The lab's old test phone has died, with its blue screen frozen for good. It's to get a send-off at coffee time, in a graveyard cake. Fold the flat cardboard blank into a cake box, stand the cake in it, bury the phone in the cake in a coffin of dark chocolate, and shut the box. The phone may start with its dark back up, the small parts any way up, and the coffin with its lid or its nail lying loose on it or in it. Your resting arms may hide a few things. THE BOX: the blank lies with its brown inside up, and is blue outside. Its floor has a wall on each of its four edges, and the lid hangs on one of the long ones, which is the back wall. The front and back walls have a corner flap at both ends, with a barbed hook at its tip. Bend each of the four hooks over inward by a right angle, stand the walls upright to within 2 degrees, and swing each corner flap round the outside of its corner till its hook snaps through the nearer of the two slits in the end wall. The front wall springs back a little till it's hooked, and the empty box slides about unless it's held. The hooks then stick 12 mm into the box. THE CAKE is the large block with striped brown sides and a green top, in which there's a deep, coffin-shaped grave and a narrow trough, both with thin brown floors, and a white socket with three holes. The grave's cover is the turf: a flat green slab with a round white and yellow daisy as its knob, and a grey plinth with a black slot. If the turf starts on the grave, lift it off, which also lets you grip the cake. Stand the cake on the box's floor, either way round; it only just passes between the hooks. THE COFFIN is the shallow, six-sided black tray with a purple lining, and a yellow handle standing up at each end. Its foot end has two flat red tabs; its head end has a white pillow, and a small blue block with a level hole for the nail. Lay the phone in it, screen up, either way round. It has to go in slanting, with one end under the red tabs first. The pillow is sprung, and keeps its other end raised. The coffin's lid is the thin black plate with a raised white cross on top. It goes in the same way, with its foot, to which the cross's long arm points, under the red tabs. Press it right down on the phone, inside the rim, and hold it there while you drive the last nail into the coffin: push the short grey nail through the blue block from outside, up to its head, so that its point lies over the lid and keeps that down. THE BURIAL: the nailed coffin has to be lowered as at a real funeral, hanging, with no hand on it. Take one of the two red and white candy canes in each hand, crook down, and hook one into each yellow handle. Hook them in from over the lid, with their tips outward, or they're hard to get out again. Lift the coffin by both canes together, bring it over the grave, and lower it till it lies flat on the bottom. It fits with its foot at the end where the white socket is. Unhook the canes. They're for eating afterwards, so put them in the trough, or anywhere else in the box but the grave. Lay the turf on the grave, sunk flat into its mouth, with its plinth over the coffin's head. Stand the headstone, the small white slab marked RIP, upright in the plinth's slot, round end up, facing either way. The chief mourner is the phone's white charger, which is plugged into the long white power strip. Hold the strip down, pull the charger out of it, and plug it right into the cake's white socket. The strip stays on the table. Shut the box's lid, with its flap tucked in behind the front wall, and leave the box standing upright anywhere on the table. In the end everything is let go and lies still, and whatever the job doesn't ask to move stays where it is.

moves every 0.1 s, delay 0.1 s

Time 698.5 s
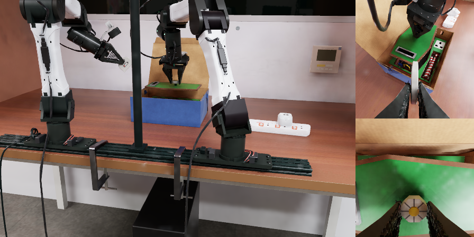C518 R497560540507597524597499476028 L451540532583553517520500402008

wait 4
R501507499
R502514499
R502520498
R502520497
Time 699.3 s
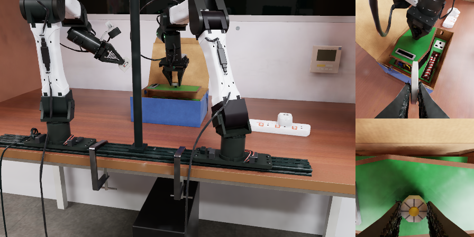C518 R497563541507597525597499476028 L451540532583553517520500402008

R502517498
R503515497
R503511498
R502509498
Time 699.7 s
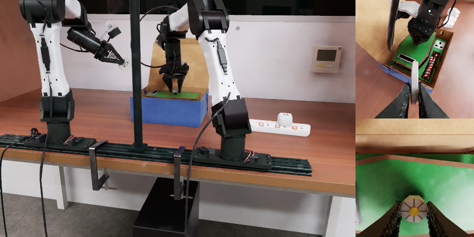C518 R497570540507597524597499476028 L451540532583553517520500402008

R502507499
R502507499
R502507499
R502508499
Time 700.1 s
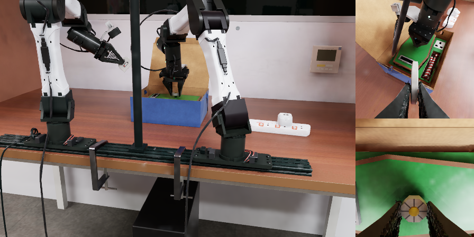C518 R497572540507597524597499476028 L451540532583553517520500402008

R502508499
R502506498
R502503499
R502503499
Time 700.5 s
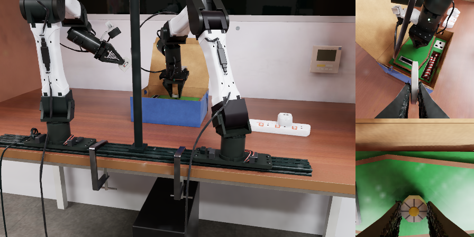C518 R497574540507597524597499476028 L451540532583553517520500402008

R502503499
R502502499
R502502499
R502502499
R502502499
R502502499
R502502499
R502501500
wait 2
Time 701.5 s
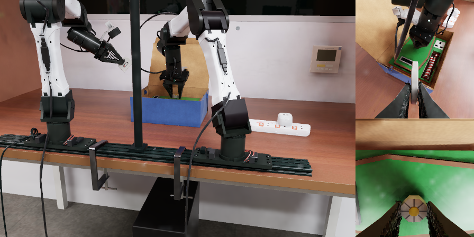C518 R498574540507597524597499476028 L451540532583553517520500402008

R501502500
R500504500
R501506500
R501507500
R501507500
R501507500
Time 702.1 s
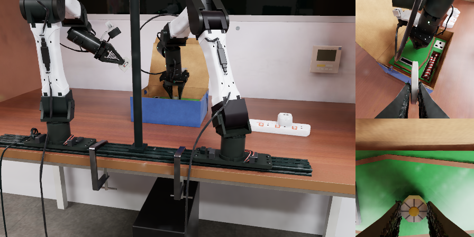C518 R498576540507597525597499476028 L451540532583553517520500402008

R501506500
R501506499
R501505499
R501505499
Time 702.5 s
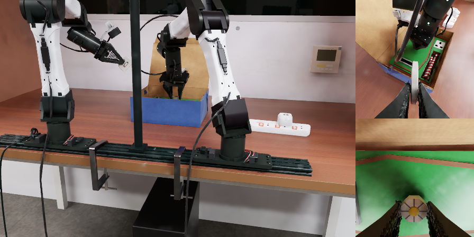C518 R497576540507596525597499476028 L451540532583553517520500402008

R501505499
R501505499
R501505499
R500505499
R500505499
R500505499
R501505499
R501505499
R501504499
R500505499498501500517
R500505499499501500517
R500504499499500500515
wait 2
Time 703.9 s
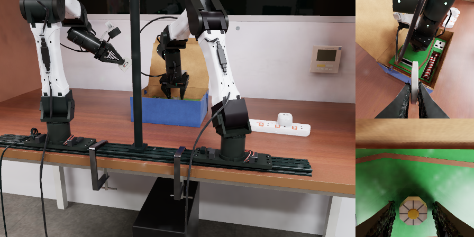C518 R498578540508597524597498476043 L451540532583553517520500402008

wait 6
R500489500 L505502502497495503493
R500479499 L509505505495490506493
R501469500 L512507505491486508493
R501459504503500502500 L514510500488483509493
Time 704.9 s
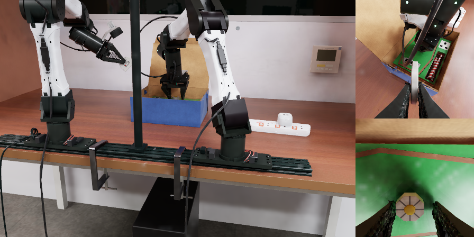C518 R499577538509597520597496476043 L452540535581555521524501403008

R505450506507498504500 L512513500487481509493
R512446503508495505500 L510515501486480509493
R512446504511488507500 L509515502486479510493
R510450505513483508500 L509514503487479510493
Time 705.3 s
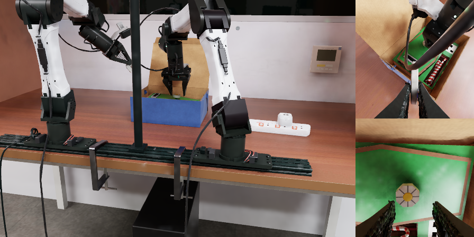C518 R500569537507597522598497479043 L458542536573564526538494408008

R506463502513478508500 L509512505489479511493
R502473499511475507500 L508509508490479511493
R500479497510473507500 L508507511492479510493
R499478498510473508500 L508506513492479510493
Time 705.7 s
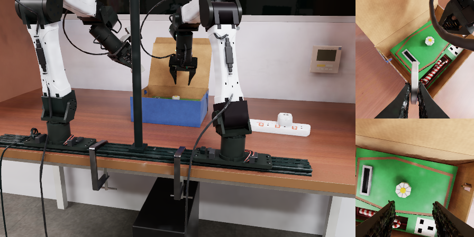C518 R504560539496594534600505497043 L462545536561574528553488416008

R498478497511472508500 L508508512492479511493
R497478498511472508500 L509507512492479511493
R496479497512472508500 L509507512492478511493
R496479498512472509500 L508507512493478511493
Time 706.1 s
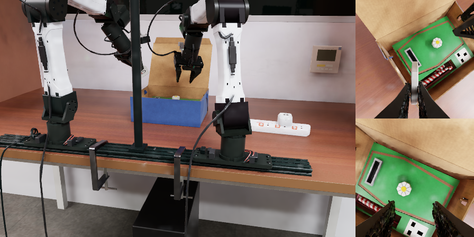C518 R505558539482590540597510522043 L467548538549582529567486427008

R496480497512471509500 L508506512493479511493
R495480497513471509500 L508506512494479511493
R494481496513471510500 L509505513495479510493
R494480496514471510500 L509505512495479510493
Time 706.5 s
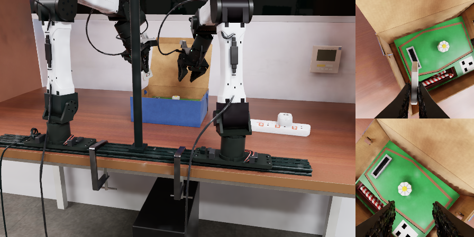C518 R507558539466585541588513546043 L471550540535590527580486441008

R494480497514471510500 L509506511495479511493
R493481497515471510500 L510506512495480511493
R493485497515471511500 L511509512495480510493
R493489497514471511500 L511511512496480510493
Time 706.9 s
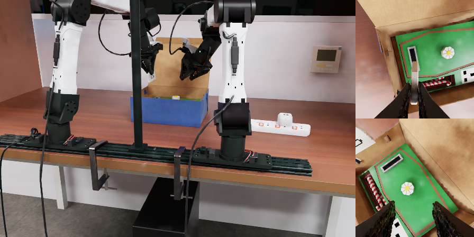C518 R507555539450577539573513567043 L475553542521595522590490457008

R494494497513471510500 L508514509498483509493
R494497498512471510500 L506516508499487507493
R493491501511478509500 L502510506501491506493
R494486505513480509500 L500509505502494505493
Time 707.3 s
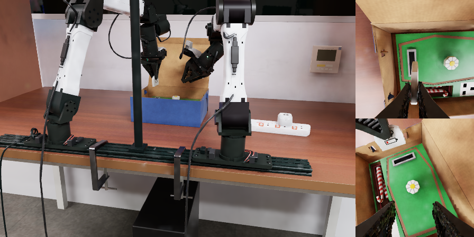C518 R508559537435571529551512585043 L478559545511598518596494471008

R494484505513481509500 L500509503502496504493
R496487505512482509500 L500510503502497504493
R497488505511487508500 L501511502502498504493
R497489506511488508500 L500513502502498504493
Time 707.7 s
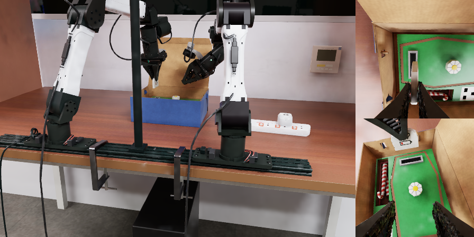C518 R507559537429566523538509592043 L478559545510598519596495474008

R498489506510487508500 L499515501502499504493
R499492506509486508500 L498518499501499505493
R499493506510486508500 L496519497500499505493
R498489507510490507500 L497515498500499505493
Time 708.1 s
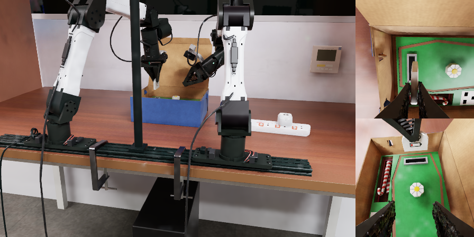C518 R508561537423562516525506597044 L479561546511597520597494475008

R498486507509494506500 L497513498500499505493
R498484507507497505500 L497511498501499504493
R499485506505499505500 L497510498501499504493
R499485506504499505500 L497510498501499505493
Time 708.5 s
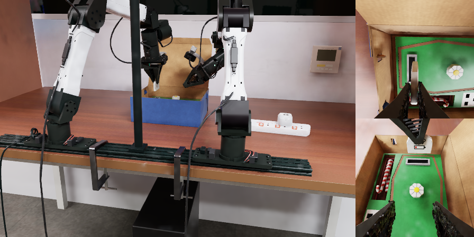C518 R507561537422561515520502598044 L479563546511598520597495475008

R499485505503499505500 L497508498501499504493
R499485505503499505500 L497508498501500504493
R499485506503500505500 L497508498501500504493
R499486506503500505500 L497508498501500504493
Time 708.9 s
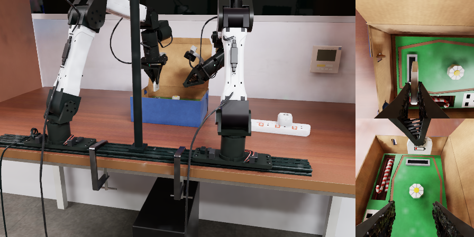C518 R507561537422561515519501598044 L479563546510597520597495475008

R499486506503500505500 L497508498501499504493
R499487505502500505500 L497508498501499504493
R499487505502500505500 L498506498501499504493
R499487505502500505500 L498505499501500503493
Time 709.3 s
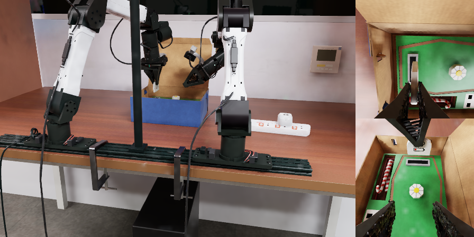C518 R507561537422561515519501598044 L479563546509598520597496475008

R499487505502500505500 L498505499501500503493
R499486505502500505500 L498505499500500503493
R499489505502500504500 L498505499500499503493
R500493503501500503500 L498505499501499503493
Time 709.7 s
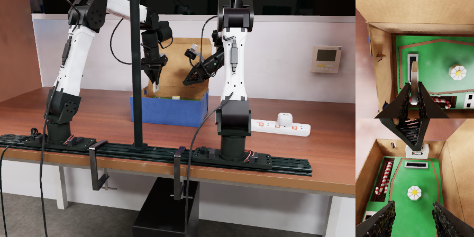C518 R507559538421559516519500598044 L479563546509598520597496475008

R500496502 L499505499501500503493
R500496502 L498505499500500503493
R500496502 L498505499500500503493
R500497502 L499505499
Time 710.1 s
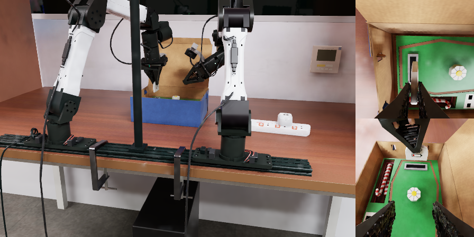C518 R507559538420558516519499598044 L479563546509598520597496475008

R500497502 L499505499
R500497502 L499505499
R500497502 L499505499
R500497502 L499505499
R500498501 L498504499
L498503499
L498502499
L498502499
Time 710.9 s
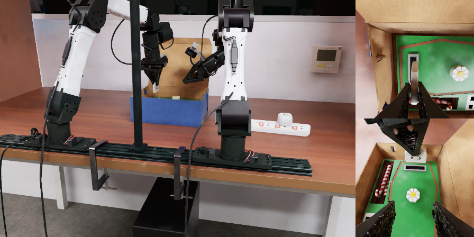C518 R507558539419557516519499598044 L479564546508598520597498475008

L499502499
L499502499
L499502499
L499502499
L499502499
L499502499
L499502499
L499502499
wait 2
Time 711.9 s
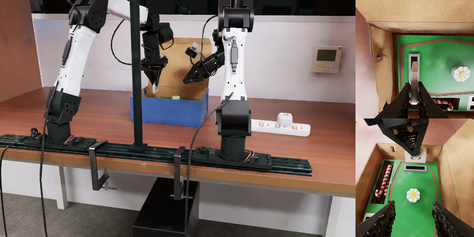C518 R507558539419557516519499598044 L478564546507598520597498475008

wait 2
L500503500
L500507500
L500506501
L500506502
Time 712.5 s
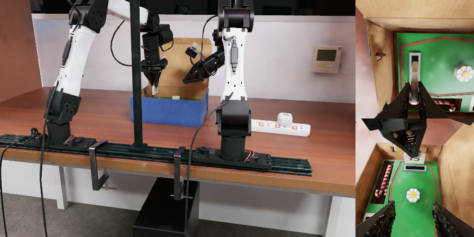C518 R507558539419557516519499598044 L478566545506598519597499475008

L500506502
L500506502
L500506502
L500506503
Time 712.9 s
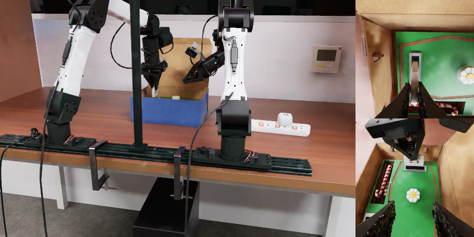C518 R507558539419557516519499598044 L478568545506598519597499475008

L500506502
L500504502
L500501503
L500500503
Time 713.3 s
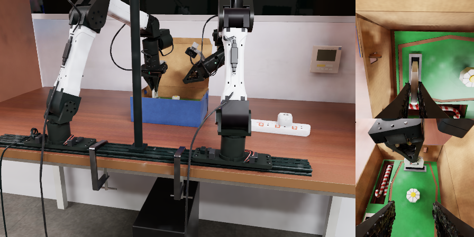C518 R507558539419557516519499598044 L478570545506598519597499475008

L500500503
L500500503
L500500503
L500500503
L500500502
hold
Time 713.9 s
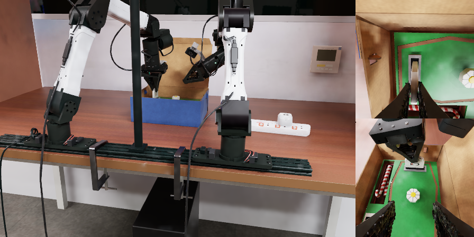C518 R507558539419557516519499598044 L478570545507598520597498475008

hold
L500502501
L499504501
L499506500
L499506500
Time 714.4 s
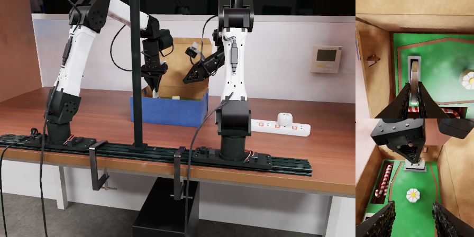C518 R507558539419557516519499598044 L478571545507598520597498475008

L500506500
L500506500
L500506500
L500506500
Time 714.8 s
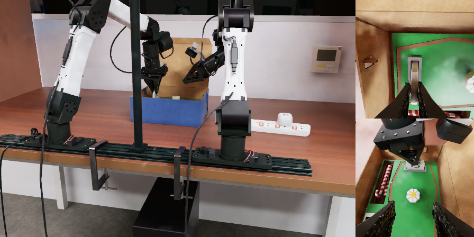C518 R507558539419557516519499598044 L478573546507598520597499475008

L500504500
L500502500
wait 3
L500502500
hold
L500502499
L500502499
L500502499
L500502499
L500502499
L500502499
L500502499500500500521
L500502499500500500521
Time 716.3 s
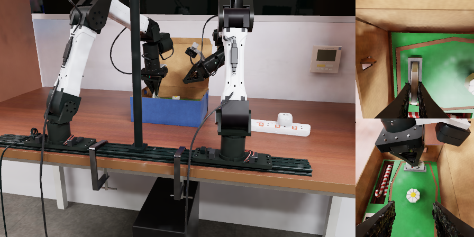C518 R507558539419557516519499598044 L478574546507598520597499475010

L500501499500500500515
L500498500
L500497500
L500497500
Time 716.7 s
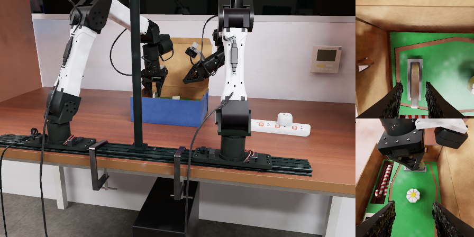C518 R507558539419557516519499598044 L478575546507598520597499475027

L501496500
L501496500
L500496500
L500496500
L500496500
L500495501
L500495501
L501495501
L501495500
L501495501
L501495501
L501495501
L500495501
R512492497500500500520 L500490501
R525484495500501499520 L501484502
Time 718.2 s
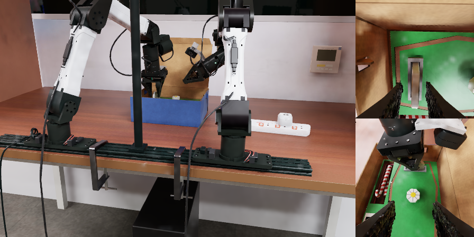C518 R507558538419557516519501598049 L478575545506598520597499475027

R524484499503501499510 L501484502
R527490497502506498500 L503476505
R529496488498511496500 L504472505
R524497486496510496500 L504473506503500498500
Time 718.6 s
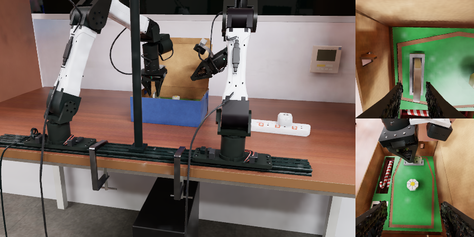C518 R517555537420558519525503597063 L477573544505598518597500475027

R526496483494514494500 L504469505503500497500
R527498481493517493500 L503465503502500497500
R533502476490521493500 L503457500502501496500
R536503476488524492500 L504453498502501494500
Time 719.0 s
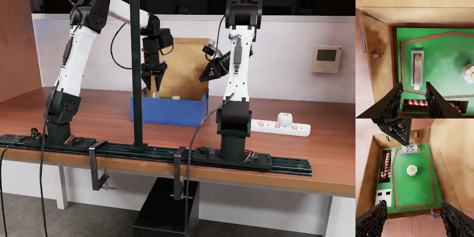C518 R525555533425561526537507593063 L477568544504598517597500475027

R536505476487524492500 L502452488500502488500
R535506476487525492500 L501449480498503483500
R536507476487525492500 L498452472497504480500
R536508476487525491500 L497460466495505479500
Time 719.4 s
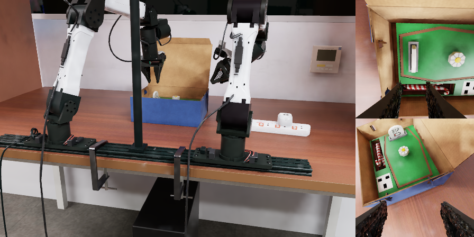C518 R538557526438570536561514578063 L477557540514598514596490475027

R537508476487525491500 L497473461493506479500
R537508475487525491500 L498481461491507479500
R538508475488525491500 L499484462492507478500
R537508475488525491500 L500484463493507477500
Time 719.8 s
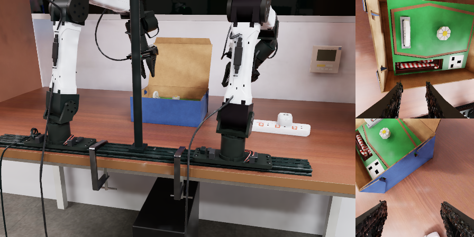C518 R549559519452578540579518559063 L474554528530595503592471474027

R537509475488525491500 L500486462493507477500
R537509475488526491500 L501488461493507476500
R538509474488526491500 L501492462493507476500
R538508474488526491500 L501494461493508476500
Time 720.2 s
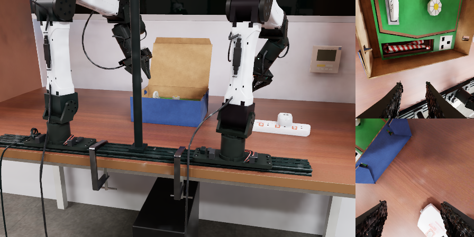C518 R559561514465585540590518539063 L472555519546589494585454475027

R538508474487526491500 L501497462493508476500
R538508473487526491500 L501499462493508476500
R538508472487526490500 L501502463494507476500
R538507471487526490500 L501504463494507476500
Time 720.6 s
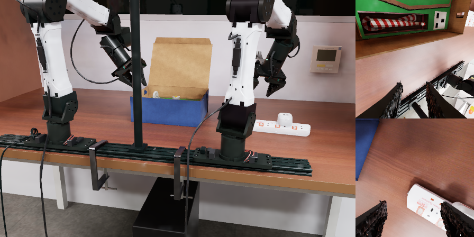C518 R572564508482592536598514511063 L469560506562576482573435478027

R536507472488525491500 L501506465495507476500
R532506474489523492500 L501506469496506478500
R526505477490519493500 L502502475497505480500
R521504481491516493500 L503499482499504483500
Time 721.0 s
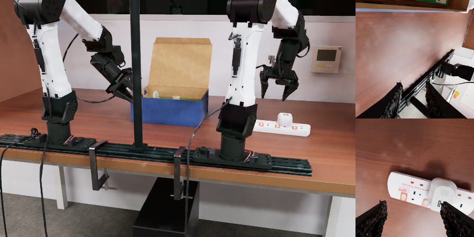C518 R582566501495596529599508489063 L468568495573563472561422483027

R518503484493513494500 L503498487501504485500
R516503487494512495500 L503498490501503487500
R515503488494510495500 L502498492501502488500
R513502490495509496500 L502498493500502490500
